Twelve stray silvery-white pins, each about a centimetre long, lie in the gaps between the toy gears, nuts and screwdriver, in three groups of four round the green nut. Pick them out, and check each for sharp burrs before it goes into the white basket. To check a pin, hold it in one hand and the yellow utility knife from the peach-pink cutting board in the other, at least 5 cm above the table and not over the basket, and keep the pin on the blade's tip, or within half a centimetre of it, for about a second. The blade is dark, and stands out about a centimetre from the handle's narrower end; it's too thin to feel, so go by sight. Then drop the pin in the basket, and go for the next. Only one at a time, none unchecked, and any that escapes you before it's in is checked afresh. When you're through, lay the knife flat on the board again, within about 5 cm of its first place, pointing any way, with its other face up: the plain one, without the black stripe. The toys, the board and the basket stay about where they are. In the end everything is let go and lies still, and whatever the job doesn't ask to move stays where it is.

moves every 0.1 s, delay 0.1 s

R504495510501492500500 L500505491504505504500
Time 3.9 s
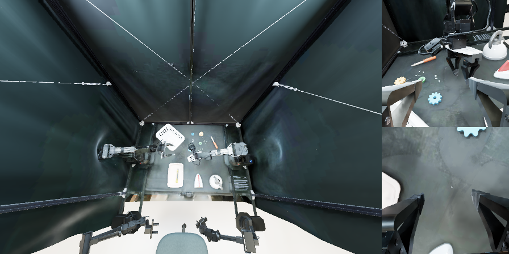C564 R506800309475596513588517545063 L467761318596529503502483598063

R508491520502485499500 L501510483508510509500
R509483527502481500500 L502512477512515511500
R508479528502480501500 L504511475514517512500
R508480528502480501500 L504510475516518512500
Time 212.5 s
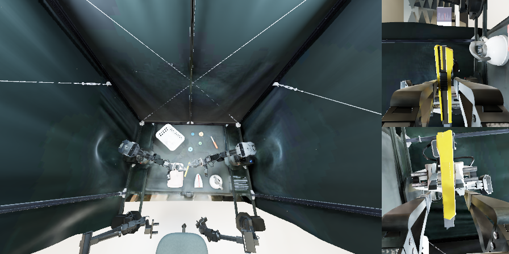C564 R496759283406497467502400504037 L496758275596499471499400499020

R500508496500499498471
R500508497500499498485
R500508497499499498485
R500508496500499498485
R500508498
R500508497
R500508497
R500508498
R500508497
R500508497
R501509497
R500507497
R501507498
R501507497
R500507498
R501508498
R501508498
R501507498
R500506498
R500506498
R501507498
R501506498
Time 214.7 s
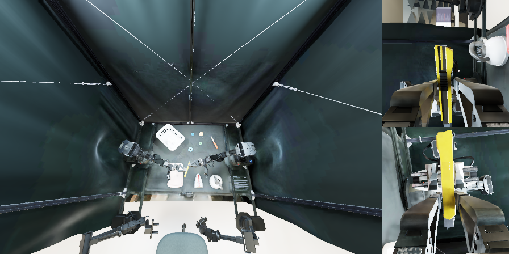C564 R496759282406497467501400504017 L496758275595499470499400499020

R500506498
R501507498
R501506498
R501507499
R501507498
R501506498
R500507499 L500498501
R500506498
R501506498
R501506498 L500499501500499500525
R501507499 L500498500500500500525
R501506498 L500499501500500500519
R501503500
R501502499
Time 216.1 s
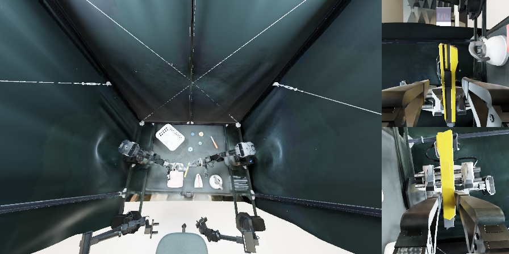C564 R496760282406498467500400504017 L496758275596499470499400499043

R501502500
R501502500
R501501499 L487500507500499500500
R501502500 L474499515500498500500
L472500517
R501502500 L478500525500495501500
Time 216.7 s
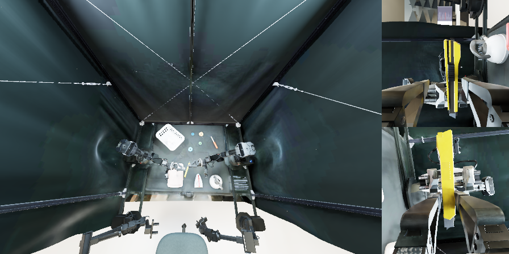C564 R496761282406499467500400504017 L491757278596498471498400500043

L482500533500492501500
R501502500 L487502532501492501500
R494506500500501495490 L492502534501491502500
R488513500501503489490 L496501537501490502500
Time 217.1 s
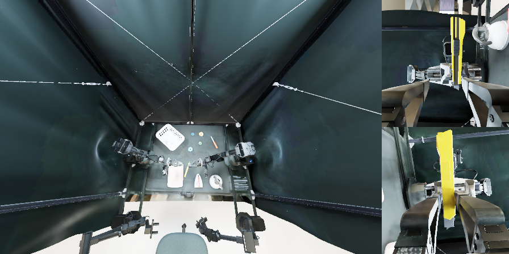C564 R496761282406500467499400504017 L485755288598497479497400500043

R485513501502504487490 L498500539501489502500
R486513501501505487490 L497501540501489502500
R486512502501505486490 L497500541501489502500
R488511502501504487490 L497501539501489502500
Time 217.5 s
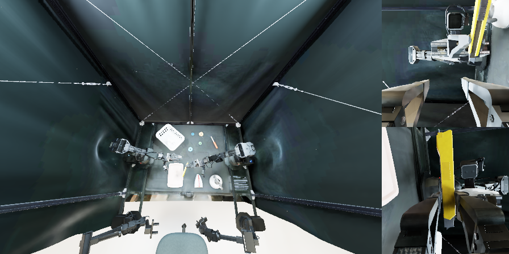C564 R491766282405515472484401501017 L484752302600497492497400500043

R490510501501504487490 L498501539501489502500
R491509502501505486490 L498502540501489502500
R493509501501505487490 L498501540500489502500
R495508501501505487490 L499499540500489502500
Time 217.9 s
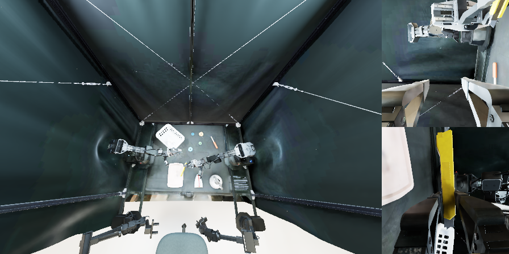C564 R488771283408532477467406501017 L483751316600498506498400499043

R496507500500505486490 L499498540500489502500
R498506500501504487490 L500497538500489501500
R499503500500504487490 L500495540500489500500
R501504500500505486490 L500496540500489501500
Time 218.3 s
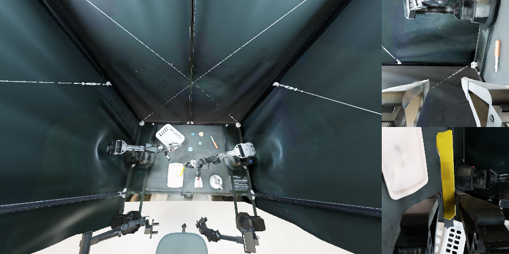C564 R487775283414548483451413502017 L482749330598498520499400499043

R501503499500504487490 L500497540500489501500
R499505499499505485490 L501500525500493501500
R497507500498507483490 L503502511500497501500
R493511500497507481490 L503504502
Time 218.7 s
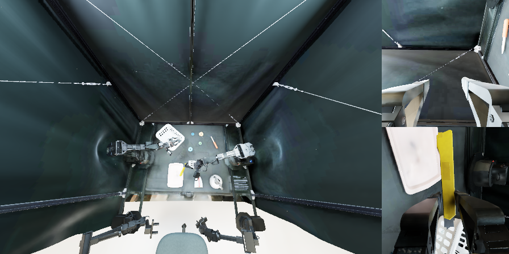C564 R487778283424564488436424505017 L481747342595498530498400499043

R490514500495507481490 L503505500
R484518499493506482490 L503504500
R480521499491506482490 L503504500
R479522499489506482490 L503504500
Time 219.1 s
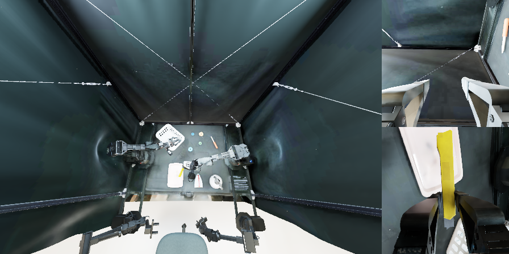C564 R484785282441580488420442515017 L481747342595498531498400499043

R478521498488505483490 L503504500
R480520493486502484490 L503504500
R481518490485500486490 L503504500
R483515489484499487490 L503504500
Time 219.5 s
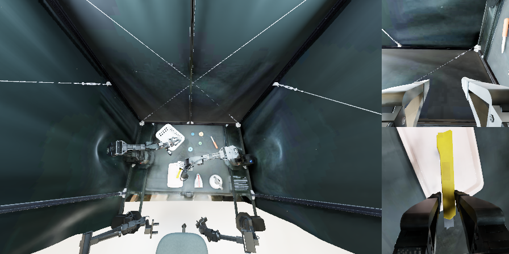C564 R477795279459589478410465525016 L481747342595498531498400499043

R484511489484498489490 L503503500
R489503494488499493490 L502503500
R491500494489498495490 L503504500
R490497494489497496490 L502504500
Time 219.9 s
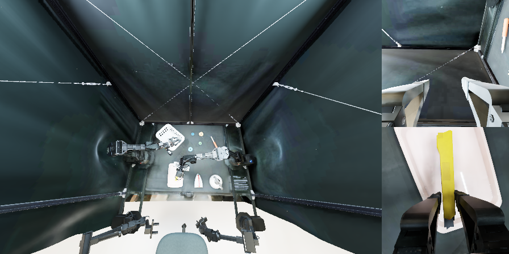C564 R473802275473589463405483528016 L481747342595498531498400499043

R492498494489497496490 L502504500
R493496496491498497490 L502504500
R493494496492497498490 L503504500
R494493496491496498490 L503503500
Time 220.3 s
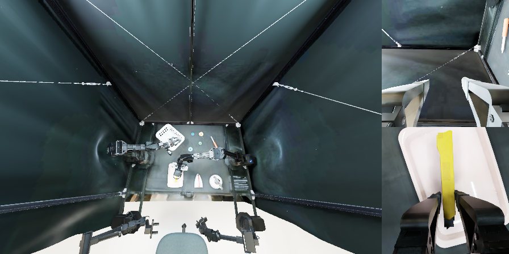C564 R472805272480586453404492526016 L481747342595498531498400499043

R494493495490496498490 L503504500
R494494497490497499490 L503504500
R495493499492498500490 L503503500
R496490500495499501490 L502504500
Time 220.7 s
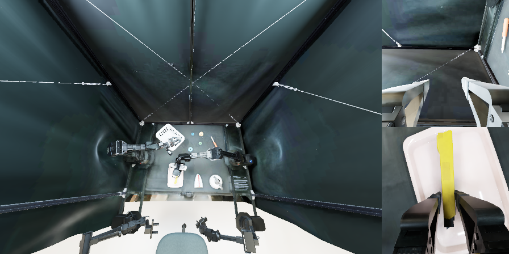C564 R471807270487582444403499522016 L481747342595498531498400499043

R496488502498499502490 L502503500
R496488503 L503504500
R496489503 L503503500
R497489503 L503503500
